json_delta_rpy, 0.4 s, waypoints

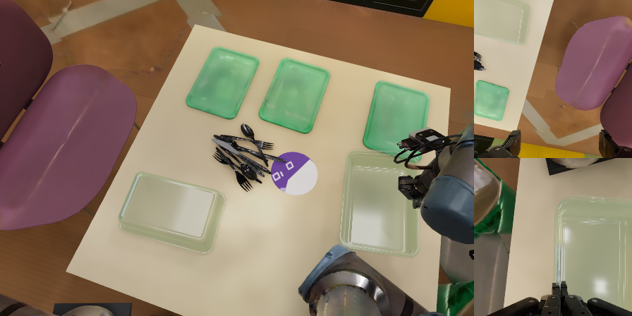R 265 -384 125, -2 -9 -100, 23 97 -10, 3. L 375 359 431, 50 -1 -87, 1 100 0, 87. Camera 67 -5 769, 42 -1 -91, -1 -100 0

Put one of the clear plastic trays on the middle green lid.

{"right": {"position": {"x": -5.9, "y": 51.2, "z": 28.4}, "rotation": {"roll": -17.5, "pitch": 4.1, "yaw": -25.5}, "grip": 0.00}, "left": {"position": {"x": 0.0, "y": 0.0, "z": 0.1}}}
